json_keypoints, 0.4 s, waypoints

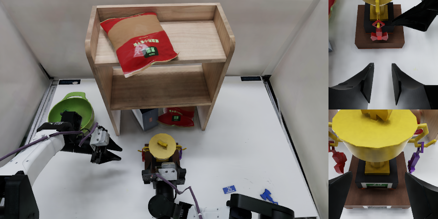R 258 0 102, 100 3 -7, 4 -100 1, 88. L 287 160 134, 2 -94 -34, -100 -3 1, 29. Camera 0 11 831, 56 -2 -83, -1 -100 2
{"right": {"points": [138.5, -4.5, 110.4, 256.2, 53.6, 101.4, 260.1, -54.3, 102.5]}, "left": {"points": [284.4, 273.2, 174.9, 262.6, 159.6, 134.3, 311.8, 161.1, 133.6]}}

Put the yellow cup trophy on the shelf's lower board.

{"right": {"points": [142.2, -2.3, 65.1, 259.3, 57.7, 57.6, 264.5, -50.9, 57.8]}, "left": {"points": [284.4, 273.3, 174.7, 262.2, 159.9, 134.0, 312.2, 161.4, 133.3]}}
